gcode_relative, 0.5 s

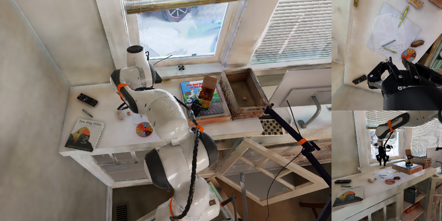R 587 -58 135, -2 4 -100, -100 -3 2, 43. Camera -27 113 1013, 47 -25 -84, -47 -88 0

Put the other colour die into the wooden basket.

G91 G1 X22.5 Y56.3 Z-40.3 A-0.3 B0.1 C0.1 S42.2
